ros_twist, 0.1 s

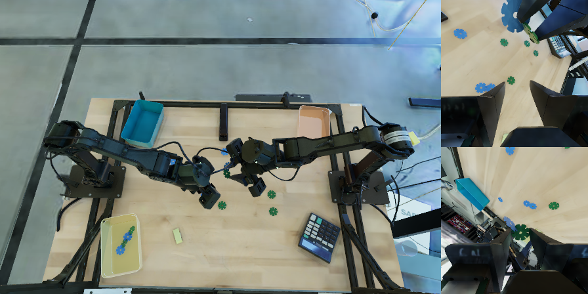R -11 -8 184, 1 71 -71, -71 -50 -51, 32. L -56 52 140, 0 -58 -82, -72 -57 40, 42. Camera -305 16 1027, 42 1 -91, 2 -100 0

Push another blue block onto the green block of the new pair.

right_twist: {linear: {x: 0.081, y: -0.001, z: 0.079}, angular: {x: -0.01, y: 0.02, z: -0.02}}
right_gripper: {position: 0.026}
left_twist: {linear: {x: -0.002, y: -0.003, z: 0.006}, angular: {x: 0.00, y: 0.00, z: 0.00}}
left_gripper: {position: 0.042}
